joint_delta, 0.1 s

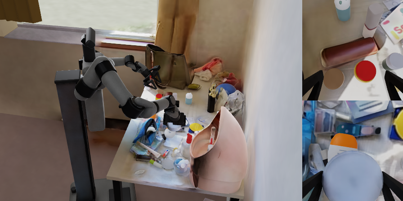R joints -52 48 -69 -104 27 40 -34, 424 -82 106, 8 39 -91, 97 -23 -1, 78. L joints 42 62 46 -133 43 38 -35, 392 347 118, 65 -37 -66, -49 -87 0, 87. Camera 97 -1530 1287, 11 82 -56, 99 -13 0

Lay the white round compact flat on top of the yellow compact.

R510468519523512520519489 L500500500500500500500501
